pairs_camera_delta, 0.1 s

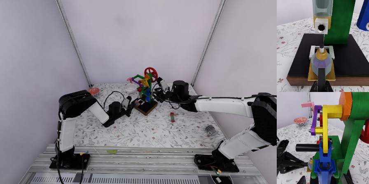R 106 -2 672, -70 -22 68, 68 -48 55, 46. L -44 112 796, 66 -28 70, 74 41 -53, 10. Camera 666, -2 -77 -64

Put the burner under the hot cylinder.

R: position x=+0 y=+0 z=+0 grip=+1 | L: position x=+4 y=+5 z=+10 rotation rx=-1.4 ry=-0.8 rz=+1.8 grip=-10
